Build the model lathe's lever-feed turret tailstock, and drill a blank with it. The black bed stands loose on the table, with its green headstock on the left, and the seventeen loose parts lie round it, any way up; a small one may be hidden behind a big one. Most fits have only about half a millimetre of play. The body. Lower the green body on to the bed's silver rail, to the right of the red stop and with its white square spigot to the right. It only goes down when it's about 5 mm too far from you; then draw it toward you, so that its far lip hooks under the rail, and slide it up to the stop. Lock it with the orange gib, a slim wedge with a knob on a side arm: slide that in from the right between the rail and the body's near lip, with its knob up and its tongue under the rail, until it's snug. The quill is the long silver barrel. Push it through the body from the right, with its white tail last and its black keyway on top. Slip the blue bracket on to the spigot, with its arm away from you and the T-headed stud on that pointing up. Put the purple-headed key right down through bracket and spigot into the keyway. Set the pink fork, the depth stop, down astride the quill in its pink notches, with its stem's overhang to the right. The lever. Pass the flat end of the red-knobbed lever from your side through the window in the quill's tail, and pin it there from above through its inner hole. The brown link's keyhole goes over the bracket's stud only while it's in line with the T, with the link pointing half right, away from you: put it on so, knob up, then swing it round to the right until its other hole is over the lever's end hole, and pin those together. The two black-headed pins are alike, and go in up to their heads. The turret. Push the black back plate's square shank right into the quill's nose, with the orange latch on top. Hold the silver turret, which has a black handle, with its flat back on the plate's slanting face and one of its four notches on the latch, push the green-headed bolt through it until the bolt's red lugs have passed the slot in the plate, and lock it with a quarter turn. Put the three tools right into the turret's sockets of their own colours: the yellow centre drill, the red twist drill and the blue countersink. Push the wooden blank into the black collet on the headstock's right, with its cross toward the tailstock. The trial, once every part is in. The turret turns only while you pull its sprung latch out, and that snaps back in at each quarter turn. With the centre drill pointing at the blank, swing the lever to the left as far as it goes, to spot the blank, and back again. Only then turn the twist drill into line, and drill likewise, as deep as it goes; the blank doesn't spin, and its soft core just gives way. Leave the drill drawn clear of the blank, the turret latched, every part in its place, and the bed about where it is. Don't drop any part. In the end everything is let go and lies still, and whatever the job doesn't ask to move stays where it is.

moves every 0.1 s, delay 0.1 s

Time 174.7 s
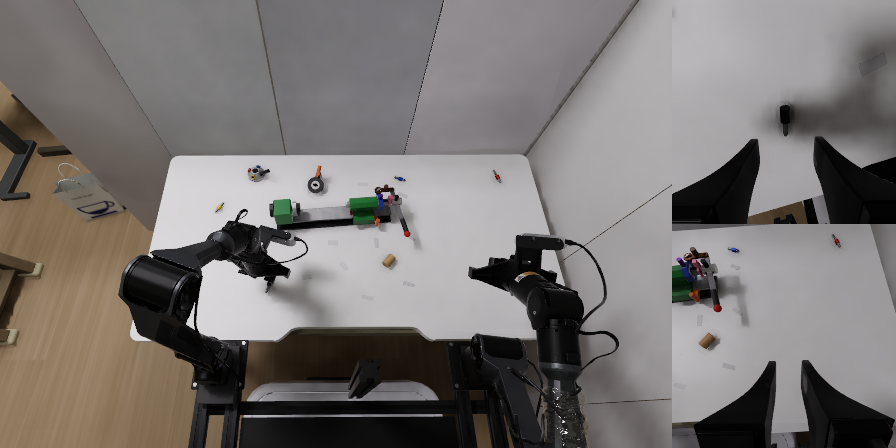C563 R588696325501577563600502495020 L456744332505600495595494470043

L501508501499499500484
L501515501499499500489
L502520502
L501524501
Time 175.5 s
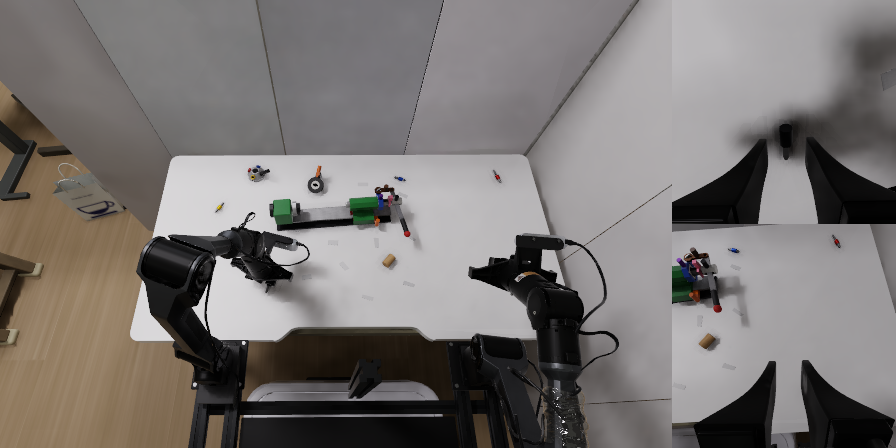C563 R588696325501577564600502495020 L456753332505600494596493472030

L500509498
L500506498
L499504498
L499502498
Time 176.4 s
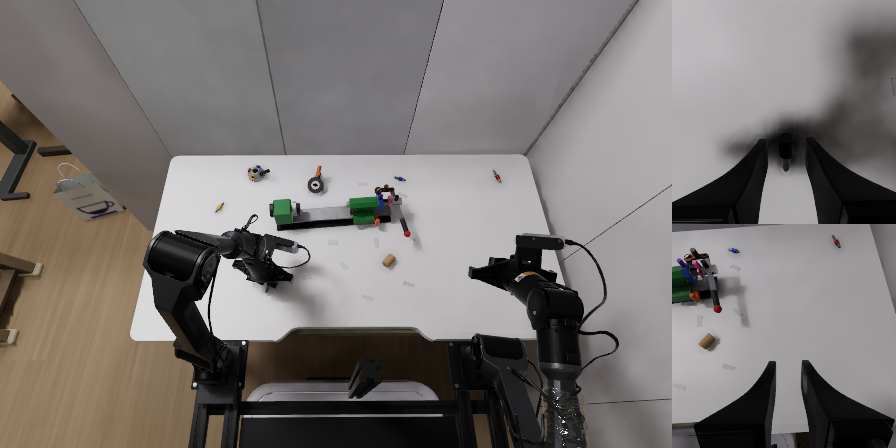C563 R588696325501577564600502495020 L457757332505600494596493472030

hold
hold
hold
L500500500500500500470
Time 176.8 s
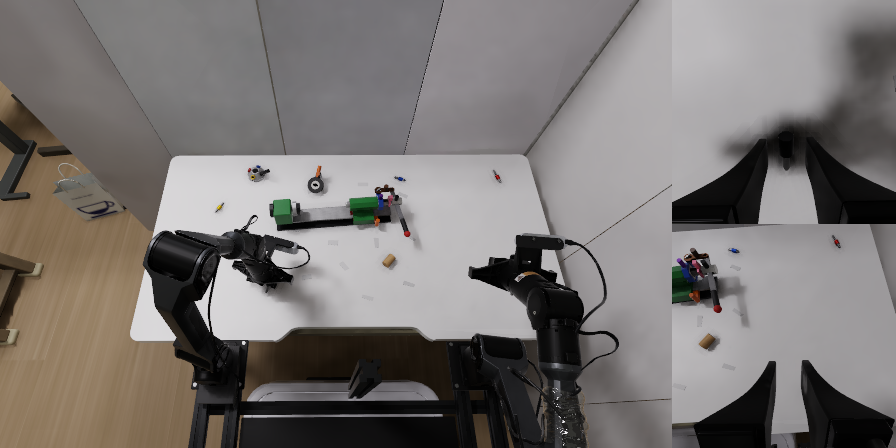C563 R588696325501577564600502495020 L456757332505600494596493471030

L500500500500500501470
L500500500500500501484
L500500500500500500490
L499500501500500500490
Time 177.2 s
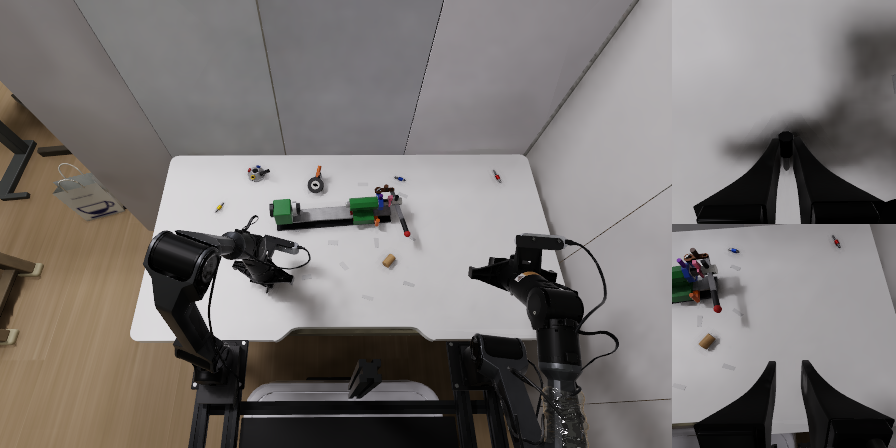C563 R588696325501577564600502495020 L457757331505600494596493471010

L499500501500500500490
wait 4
L500491501
L500482501500502500490
L501478507501511500490
L501477512503520501490
L501483517504531501490
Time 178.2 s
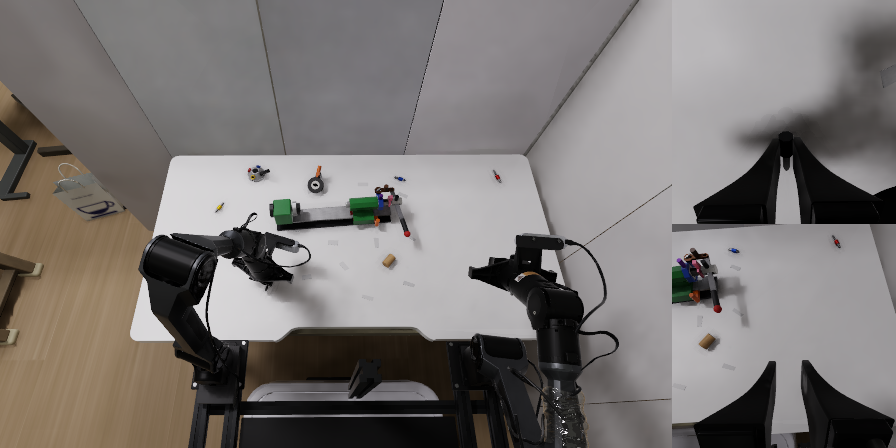C563 R588696325501577564600502495020 L457753332505600494594494466010

L501487520504538502490
L502491522504542502490
L501495522503543503490
L501500518502539503490
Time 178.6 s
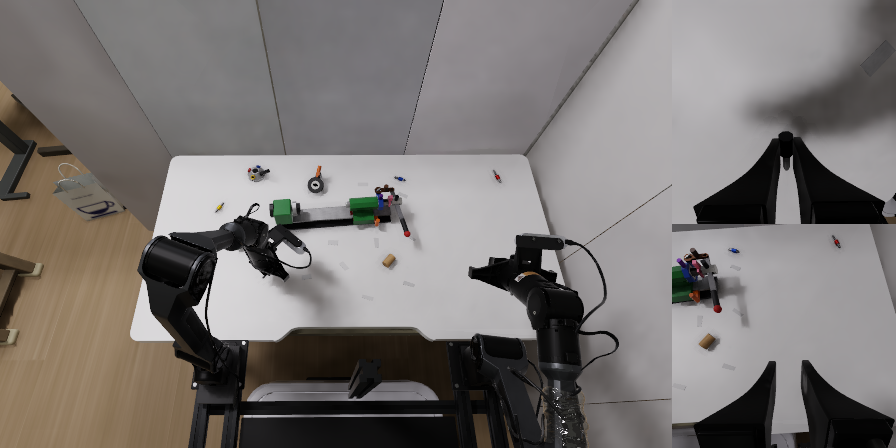C563 R588696325501577564600502495020 L457750339502600497572497431010

L501502516501535503490
L501507512501527502490
L501511509501520502490
L501512505501512501490
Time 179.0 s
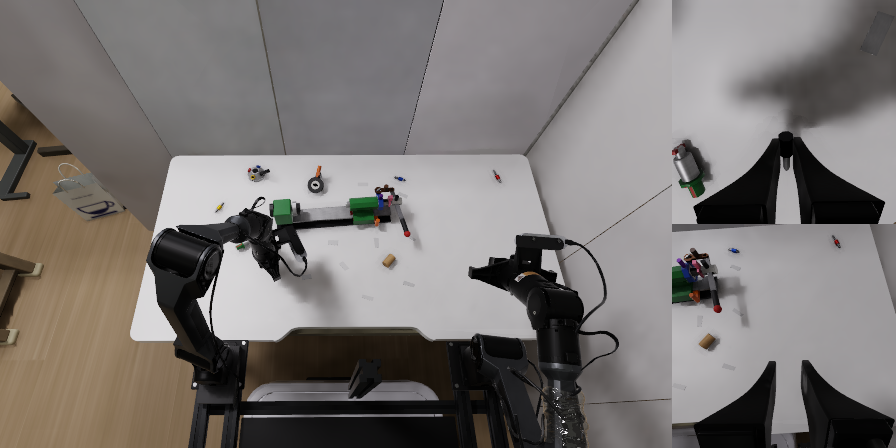C563 R588696325501577564600502495020 L456752344498600498542499409010

L502512505501506500490
L503507504
L503503503
L502499502
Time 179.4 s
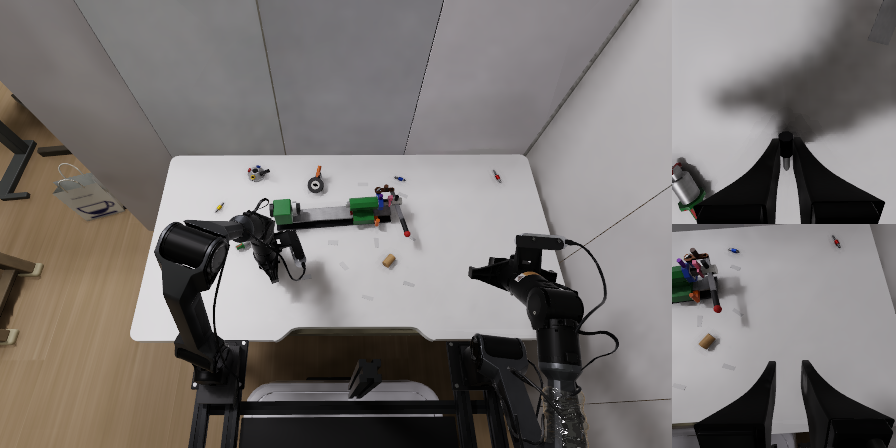C563 R588696325501577564600502495020 L456756344497600497535499406010

L502499502
L502499502
L502498502
L502498502
L502499502
L502499501
L501499501
hold
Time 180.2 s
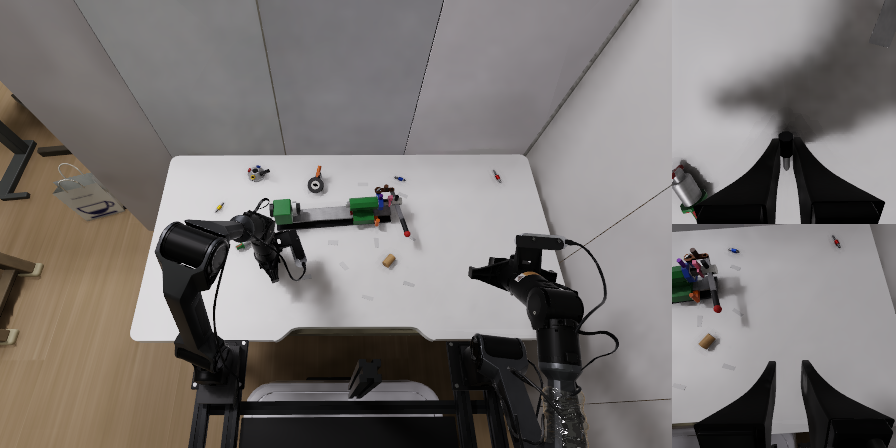C563 R588696325501577564600502495020 L457756345497600498535499406010

hold
L500501500
L500502500
L500504500
L500506499
L500506499
L499505498
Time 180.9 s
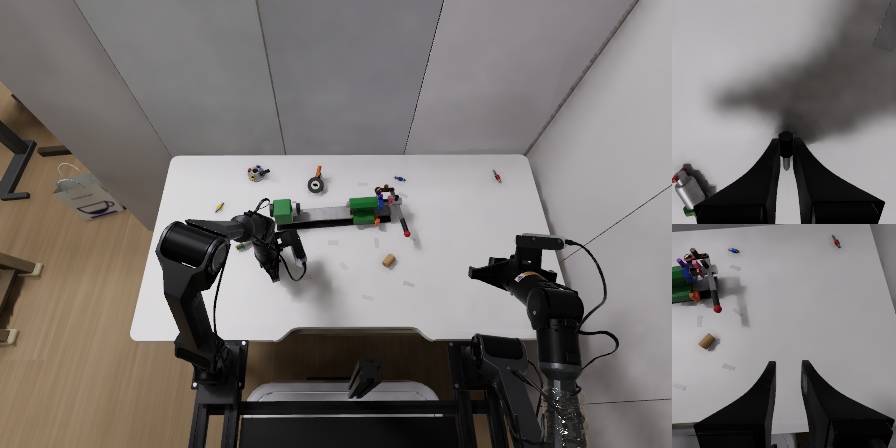C563 R588696325501577564600502495020 L457756346498600499535500406010

L499504497
L499503497
L499503497
L499503497
L499503497
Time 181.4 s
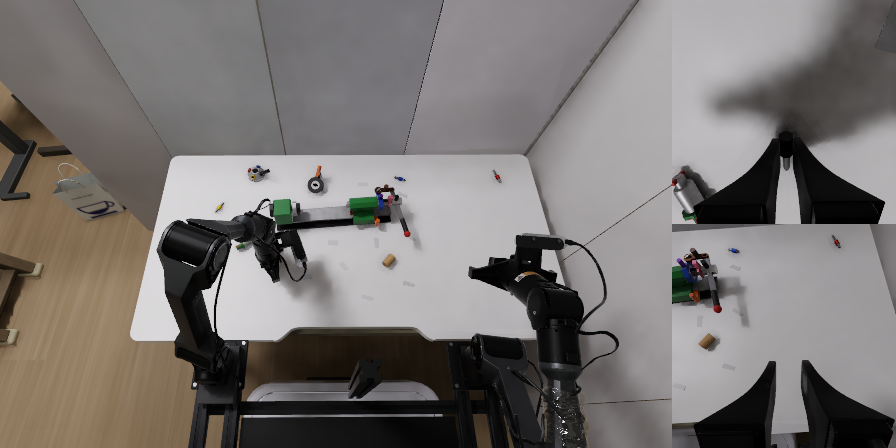C563 R588696325501577564600502495020 L457757346498600499535500406010

L499502498
L499501498
L499501498
L499501498
L500500500
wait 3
L500500500500500500515
L500500500500500500515
L500500500500500500512
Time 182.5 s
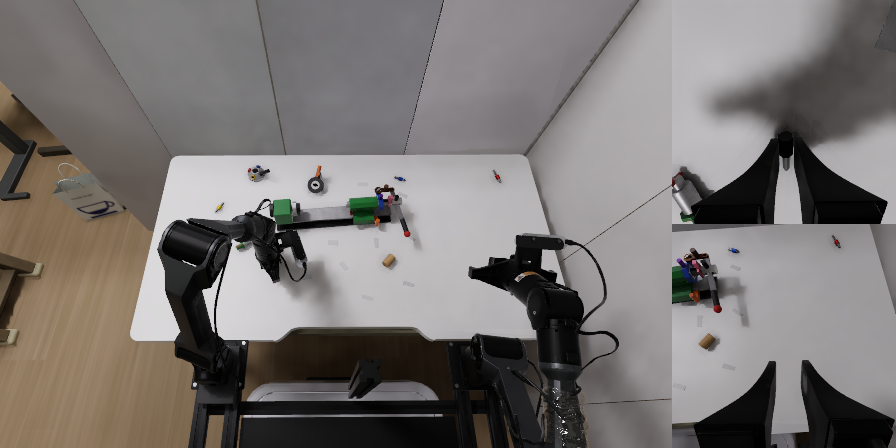C563 R588696325501577564600502495020 L457757345498600499534500406016

hold
hold
hold
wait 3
R494503502499495500526 L501491501
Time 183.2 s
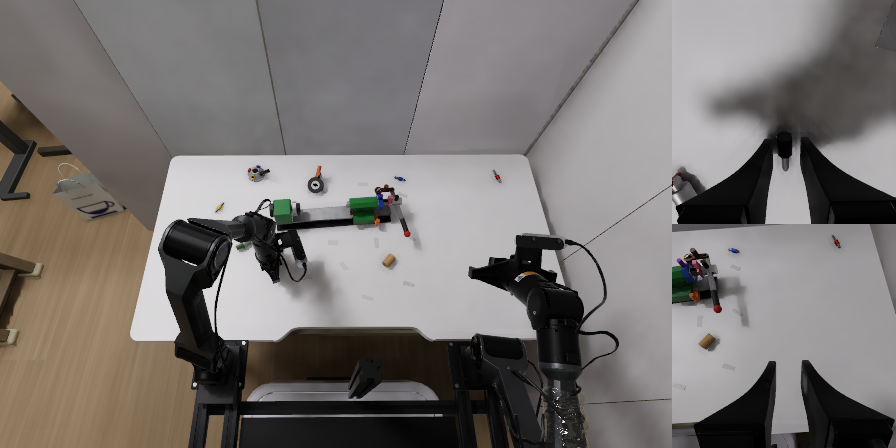C563 R588696325501577564600502495019 L457757345497600498534499406022

R488505503497491500526 L501482501
R477509505495483499514 L496469498502494499500
R468512506492477500500 L491459494503489498500
R458516508489470499500 L482449487506478497500
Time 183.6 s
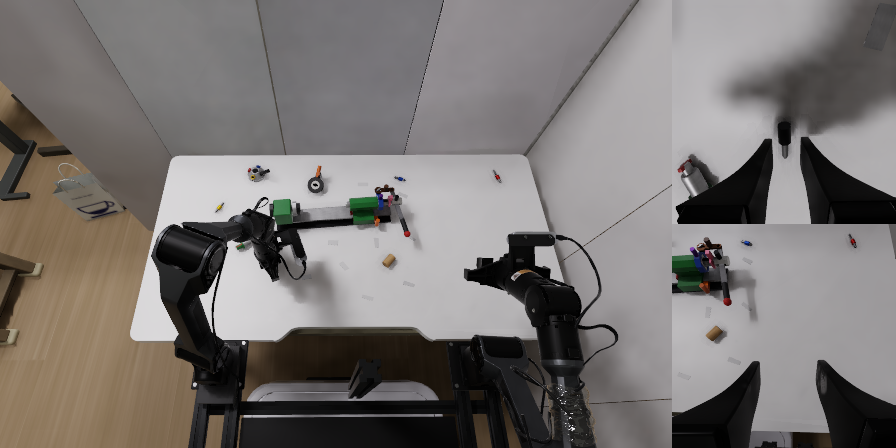C563 R585697325496578562600502504045 L457753345498600499535500406022

R450518509486466499500 L474445479508470495500
R443518511485463499500 L471445475510465493500
R441517512485463499500 L472447476512464491500
R437519513486463499500 L474450477514465490500
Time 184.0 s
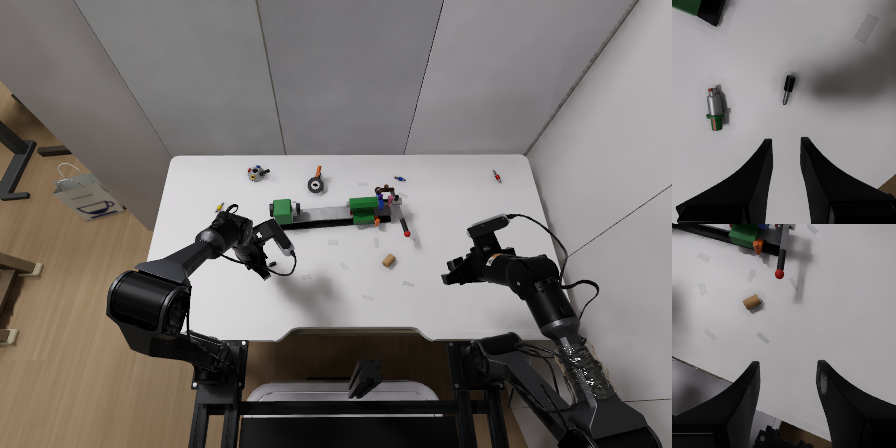C563 R568705328477588540590504544045 L449733340501599512562509422022

R434520513487462499500 L475453478515466489500
R430522514488463501500 L476455479517468488500
R428523514490464502500 L477457480518468487500
R427523514492466504500 L479458482519469487500
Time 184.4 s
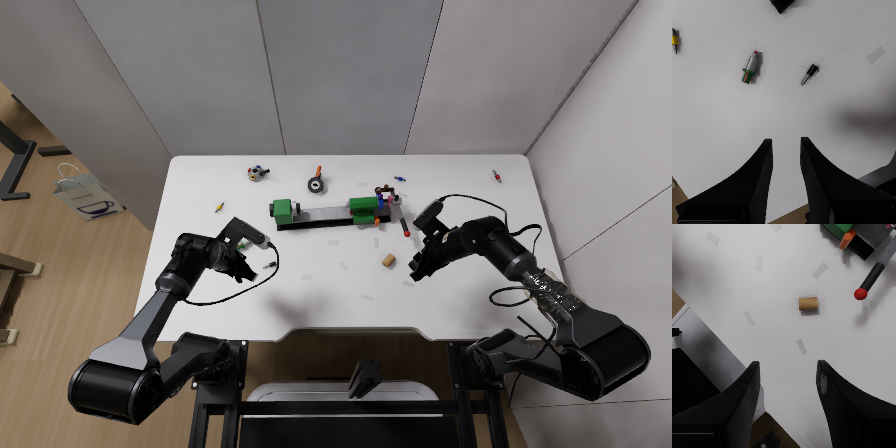C563 R547713332467594511564513576045 L441717333504595532587513452022

R427522514495468506500 L479458482519469486500
R427523514497470507500 L481463484517473487500
R426523514499471508500 L483468485515476489500
R426523513501473510500 L488474488512481491500
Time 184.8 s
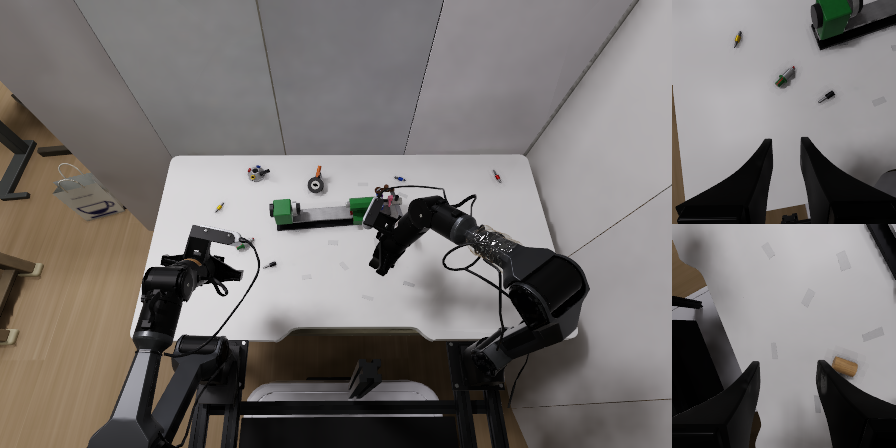C563 R523722337462592492532521592045 L434704327501584554599509485022

R427523513502475512500 L491478491510484492500
R427523513504476513500 L493482495508488494500
R427523514505477514500 L495485497507491495500
R426523513507478515500 L498489499504495496500
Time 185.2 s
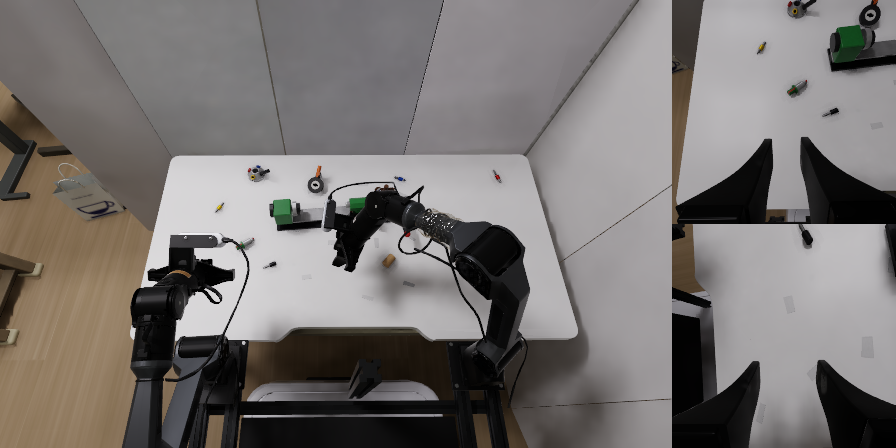C563 R502730341456588483506522597045 L431698324497579561600503501022

R426522513508479516500 L500492500503497497500
R434520511508482516500 L501494500
R441517510508484515500 L502494500
R454512508507488513500 L501494500
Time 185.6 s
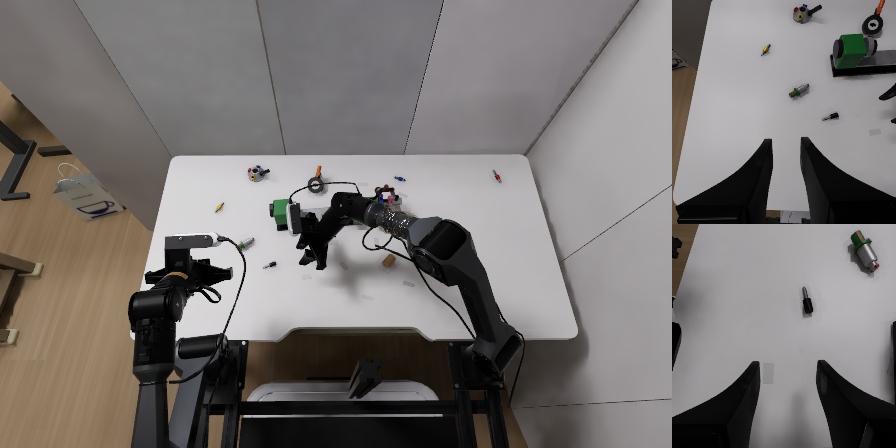C563 R476741346446581478478511597045 L430697324496578563600501505022

R462508506506490511500 L501495500
R473504504505493508500 L500496501
R480502502503495506500 L501497501
R488500500502497504500 L501498500
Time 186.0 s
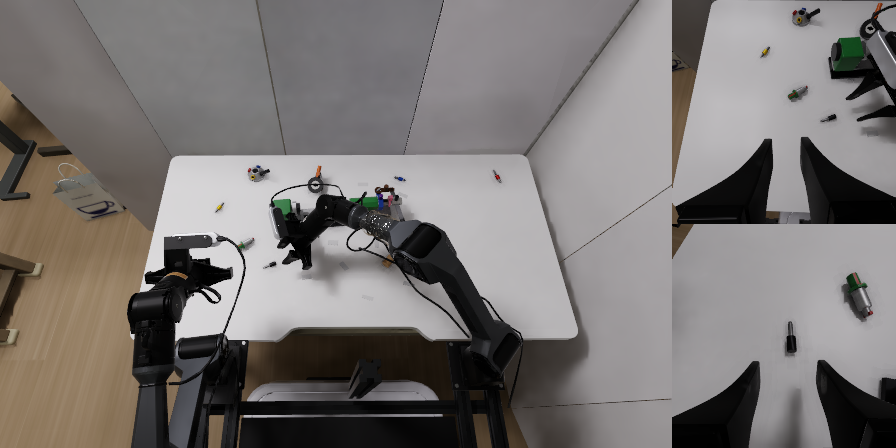C563 R464745348440577478467502595045 L430696324496577564600500506022

R493498499500498503500
R496497499
R497497499
R497497499
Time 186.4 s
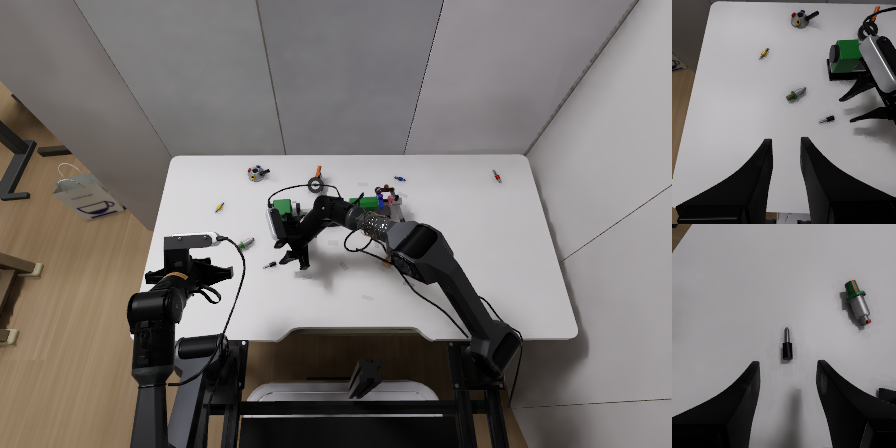C563 R463746348439576478466500594045 L431696324497577564600499506022

R498497499
R498497499
hold
hold
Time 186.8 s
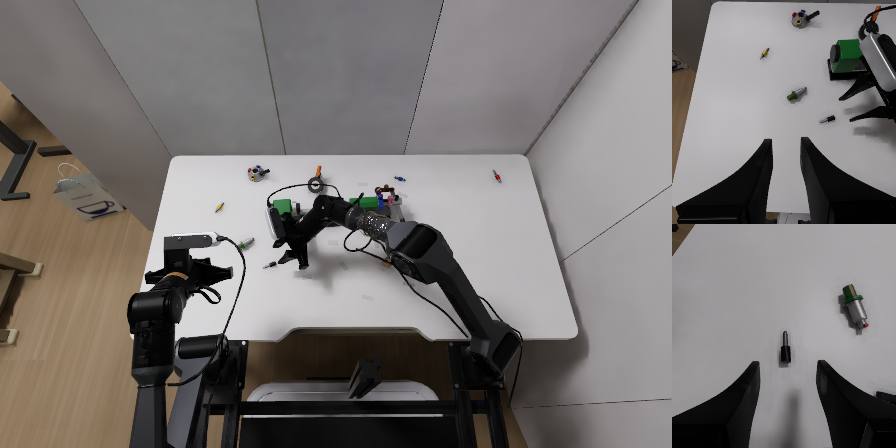C563 R462745348438575478466499594045 L431696324497577564600499506022

hold
hold
hold
R499504499500500500481
R498507499500500500481
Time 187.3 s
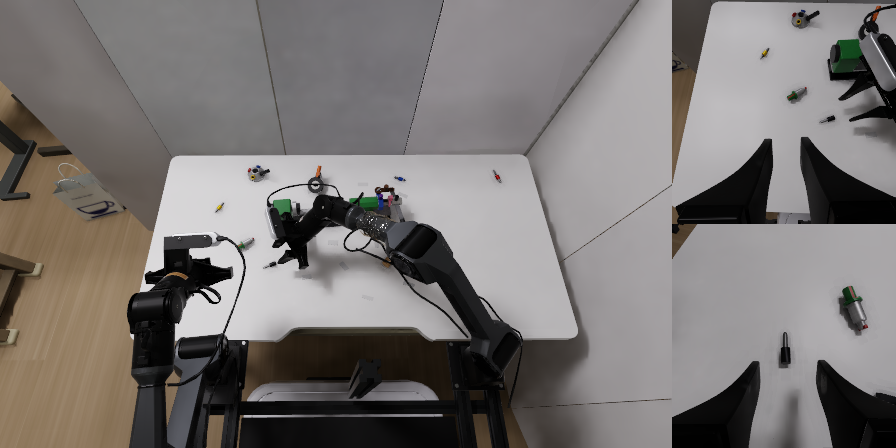C563 R462745348438575478466500594040 L431696324497577564600499506022

R496513499500499500491
R494518498
R490519497
R487518496
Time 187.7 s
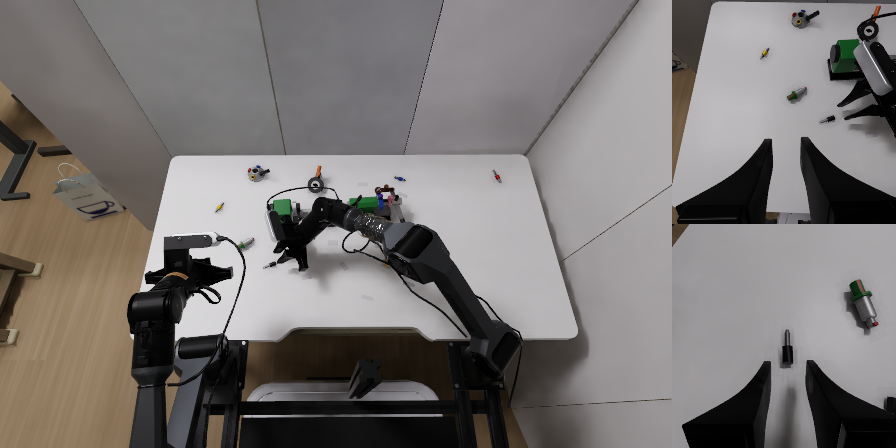C563 R461749347439575476465501594027 L431696324497577564600499506022

R487514497
R489511498
R492507499
R493505500
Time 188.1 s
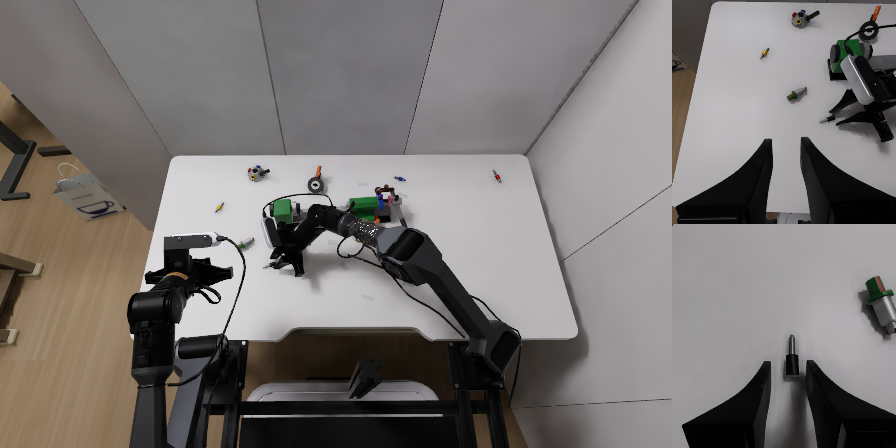C563 R458755346439575475464501593027 L431696324497577564600499506022

R495502501
R497501501
R498500501
R498500501
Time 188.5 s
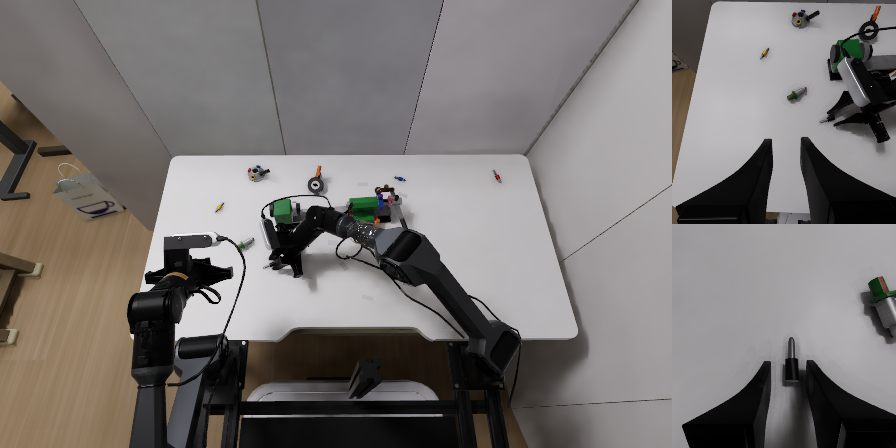C563 R457756346439575475463501593027 L431696324497577564600499506022

R498500501
R498500501
hold
hold
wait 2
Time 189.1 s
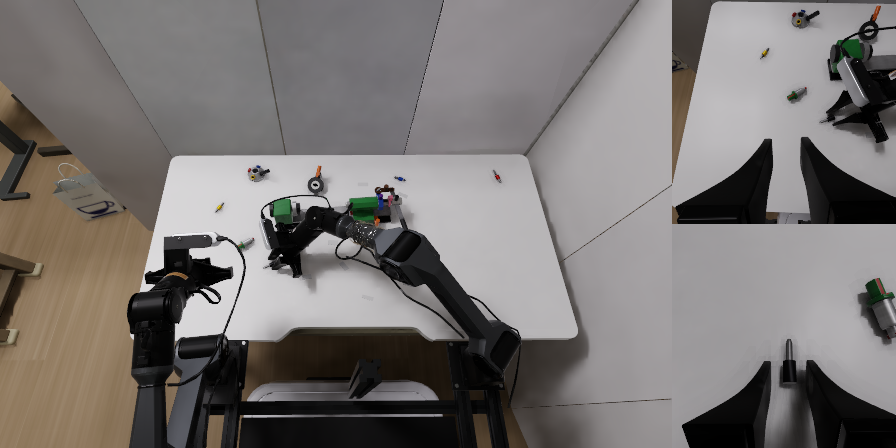C563 R457756346438575476464500593027 L431696324497577564600499506022

R500500500500500499472
R500500500500500499473
R500500500500500500488
R501500500500500500491
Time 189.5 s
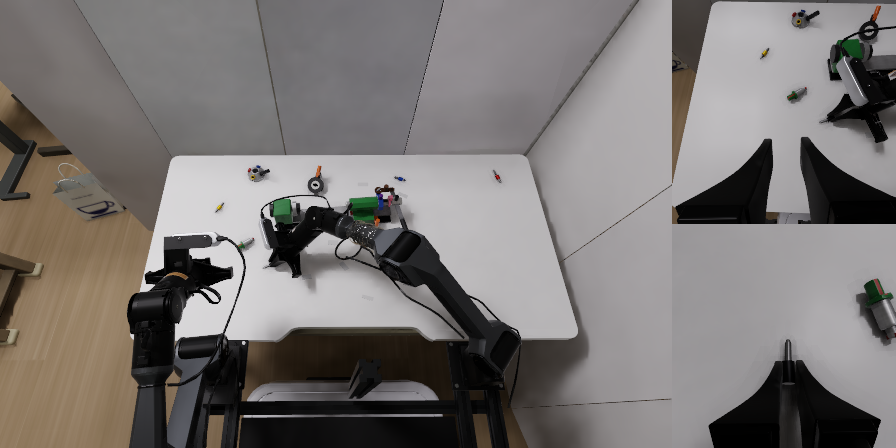C563 R457755346438575477465500594010 L431696324497577564600499506022

R501501500500500500491
R501501500500500500491
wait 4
R501491500
R501482500
R500464500
R500449501
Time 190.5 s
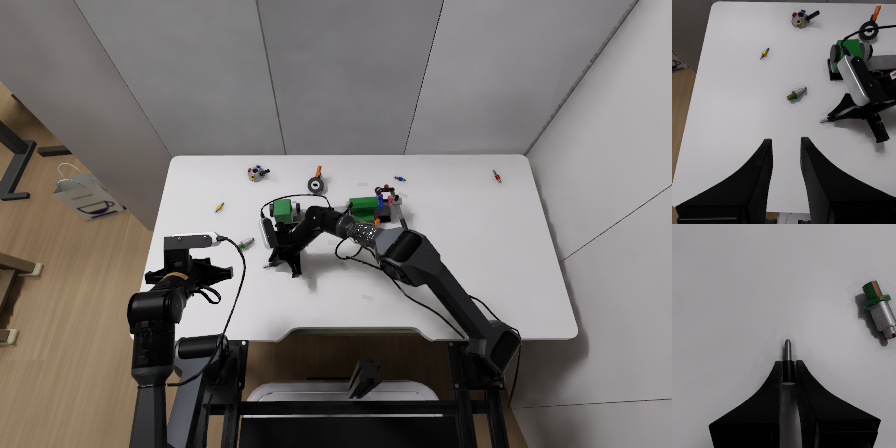C563 R457753346438575477465500594010 L431696324497577564600499506022

R510447505492509497491
R519451511486518494491
R527464516480527492491
R534476521477532490491
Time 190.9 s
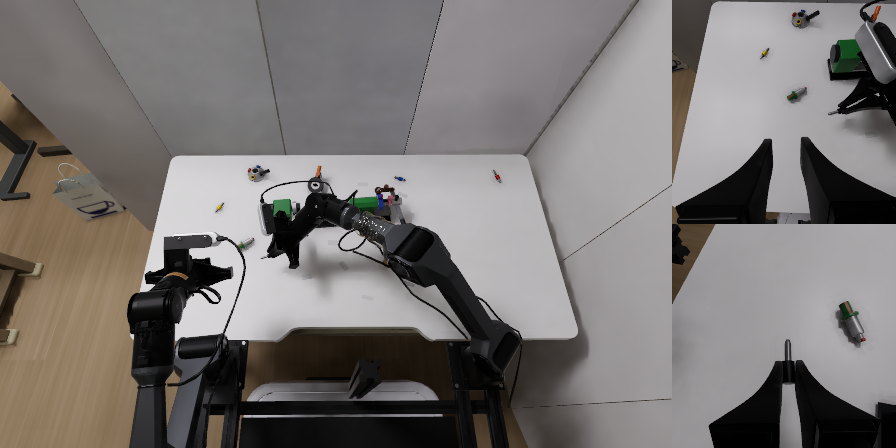C563 R458739346438575477472506596010 L431696324497577564600499506022

R537485522475534490491
R537488521475534491491
R537489520476534492491
R536488520476535492491
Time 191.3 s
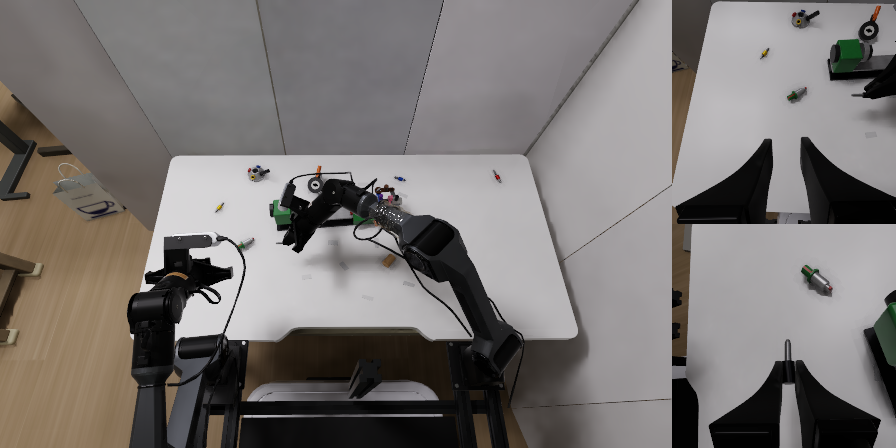C563 R470733354439577481516535592010 L431696324497577564600499506022

R535488521476535493491
R535489521477535494491
R536490520477535495491
R536490520477535495491
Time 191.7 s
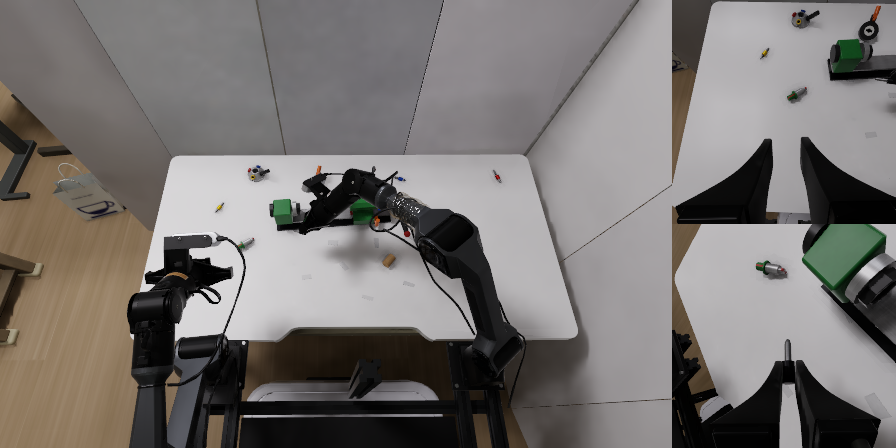C563 R481730360438577485552554566010 L431696324497577564600499506022

R535490521477536496491
R535490521478537497491
R535491521478537497491
R535491521478537498491
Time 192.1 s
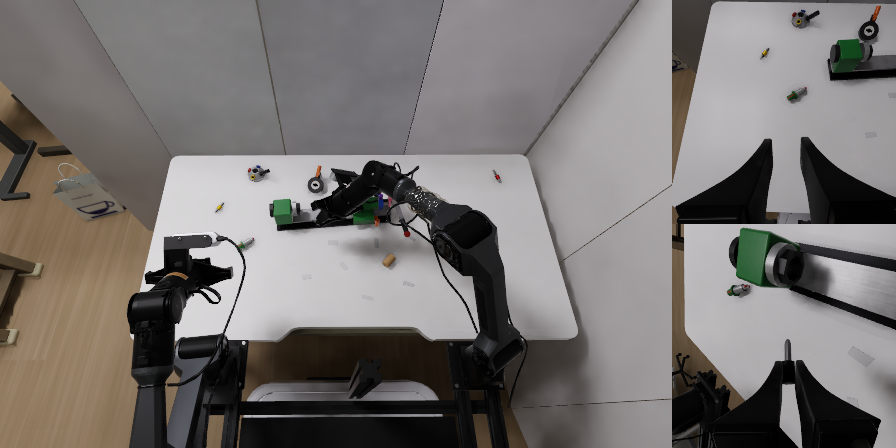C563 R492728366438578490574562525010 L431696324497577564600499506022

R535491522478537499491
R536491522479537500491
R536491522479537501491
R535491522479537501491
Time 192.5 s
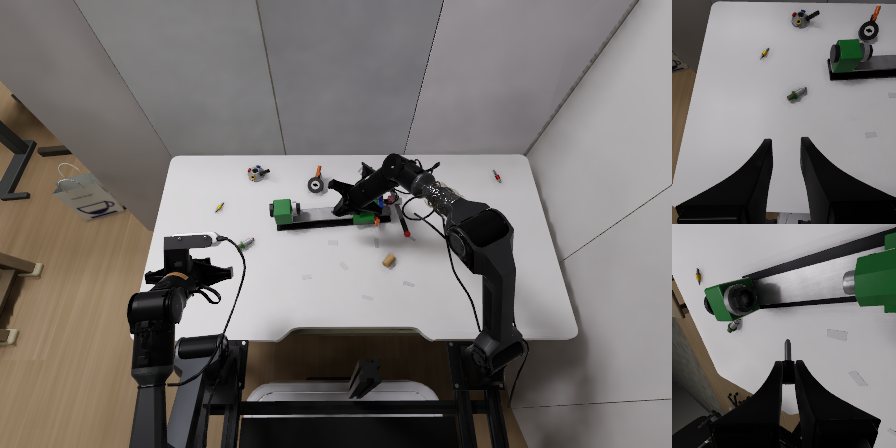C563 R504726373438578497577560478010 L431696324497577564600499506022

R535491523479538502491
R535492522479538503491
R536492522479538503491
R536492522480538504491
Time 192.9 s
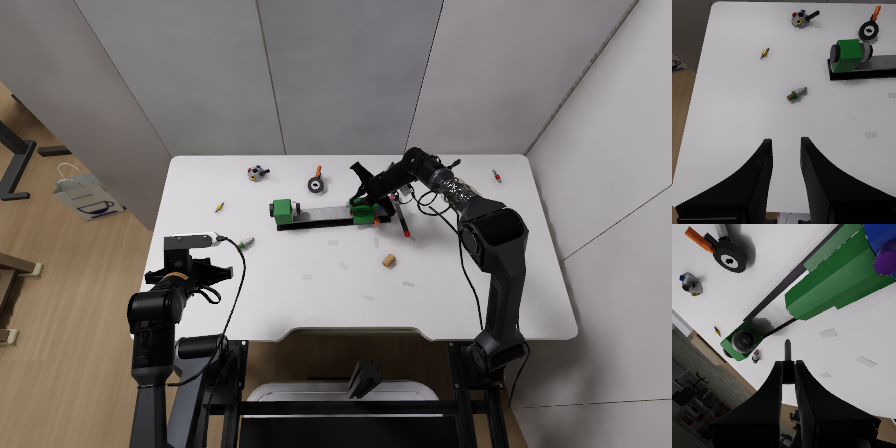C563 R513725379438578503562551440010 L431696324497577564600499506022

R536492522480538505491
R536492522480539506491
R536493522480539507491
R536493522481539507491
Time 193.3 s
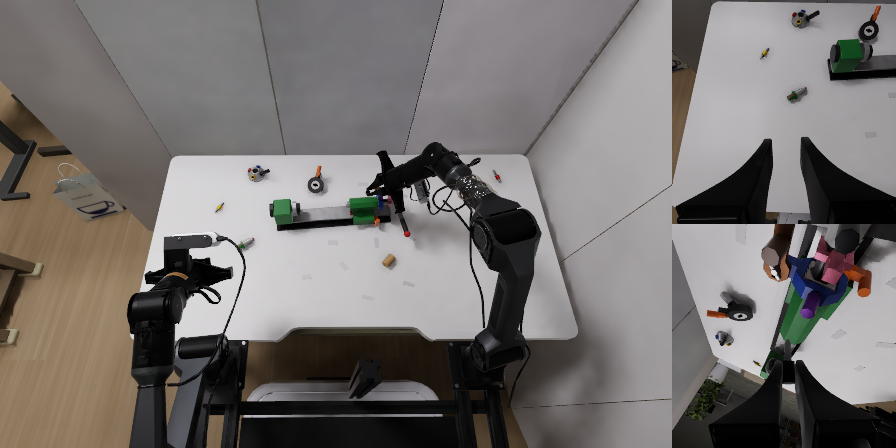C563 R526723386439578513523533408010 L431696324497577564600499506022

R536494522481538508491
R537495522481538509491
R534497520483535509491
R530499519485531508491
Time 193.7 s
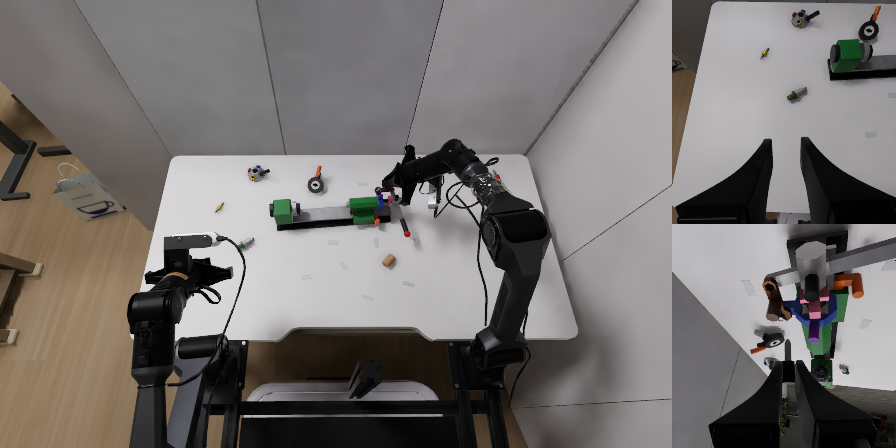C563 R537722393440577522481512403010 L431696324497577564600499506022

R520509513490521506491
R511520508495512503491
R505522504498505501491
R503520502
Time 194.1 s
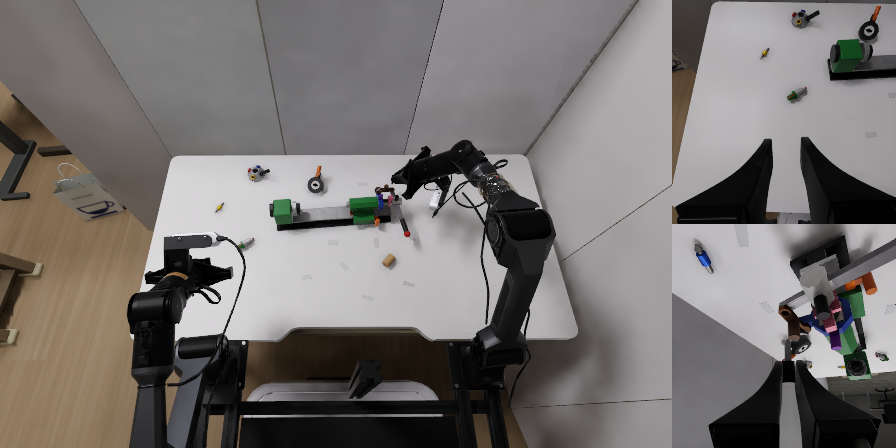C563 R543725397442577527459501409010 L431696324497577564600499506022

R503511502
R503505502
R503502502
R503502502
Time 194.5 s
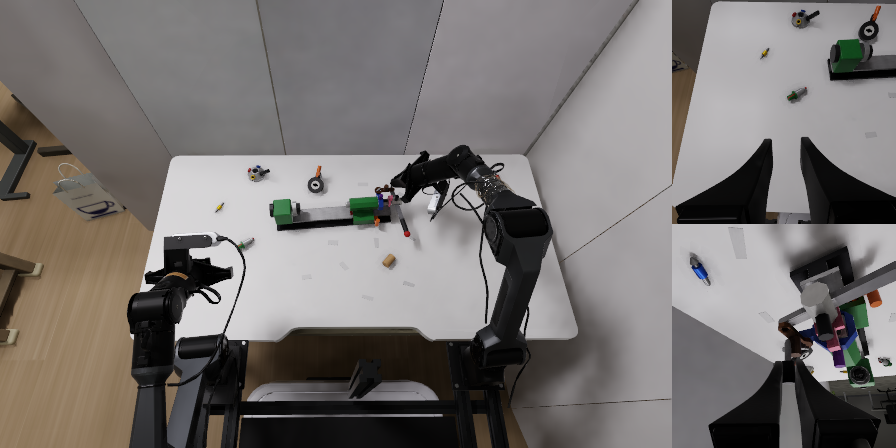C563 R543729397442577527459501409010 L431696324497577564600499506022

R503502502
R503502501
R502501501
hold
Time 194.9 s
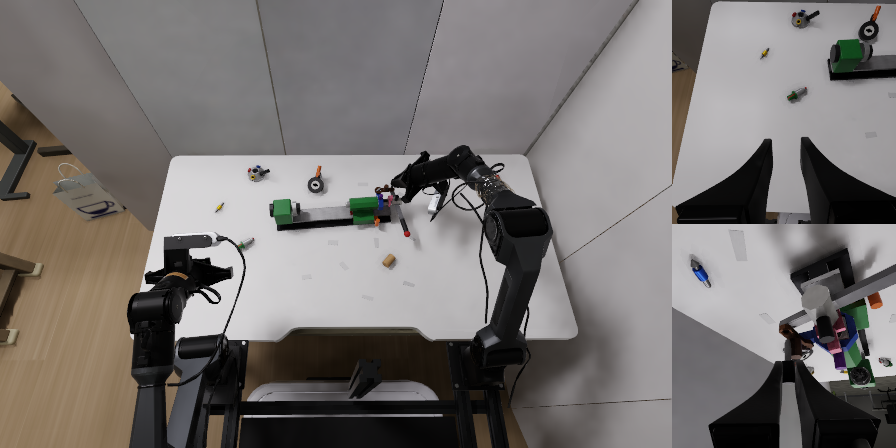C563 R543729397442577527458501409010 L431696324497577564600499506022

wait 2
R501500500500501501491
R502501500
R502503500
R501505500
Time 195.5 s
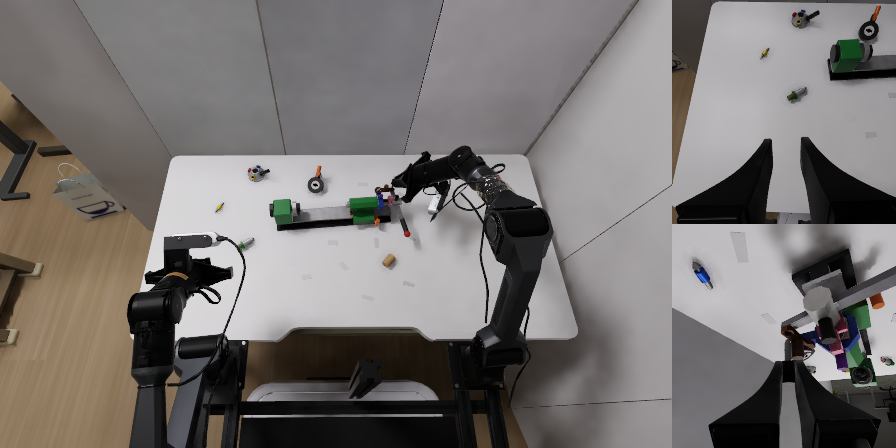C563 R544729397442577528457500410010 L431696324497577564600499506022

R500504499
R499503499
hold
hold
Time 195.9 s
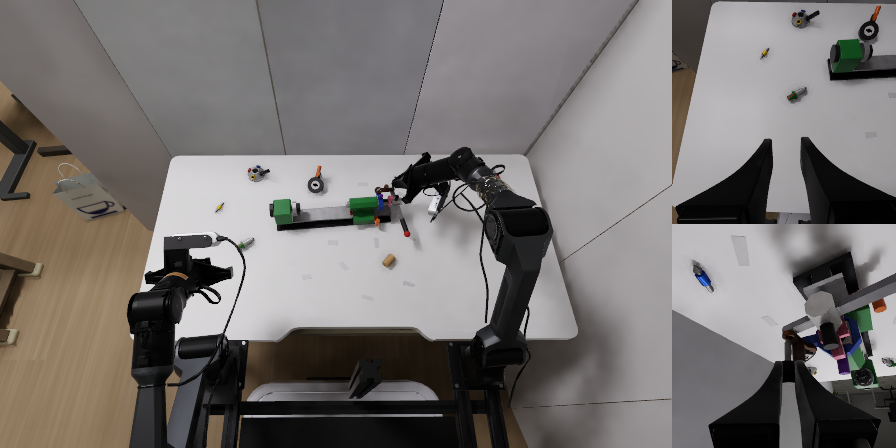C563 R544730397442576528457500410010 L431696324497577564600499506022

hold
R499501499
R499502498
R500503498
R499503499
R499502500
R500502500
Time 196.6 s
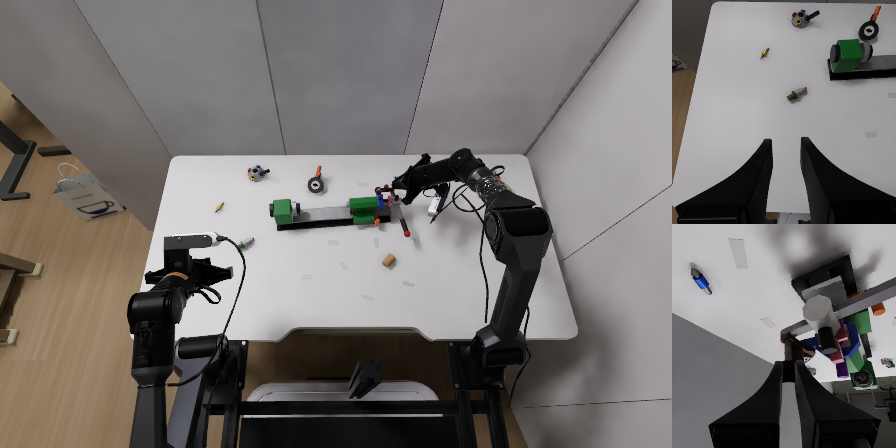C563 R544731397442576528457500410010 L431696324497577564600499506022

hold
hold
hold
hold
